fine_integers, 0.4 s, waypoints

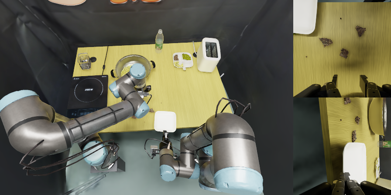R 128 -85 64, 82 -10 -57, 57 -6 82, 3. L 368 60 172, 16 0 -99, 0 100 0, 45. Camera -149 46 1096, 46 -2 -89, -6 -100 0
12850,-8535,6410,17129,15253,7898,257,36820,6020,17178,35,29785,8,4495

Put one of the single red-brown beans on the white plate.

5896,-5698,6173,16121,16708,8632,0,36629,-443,12013,30,30470,48,3876
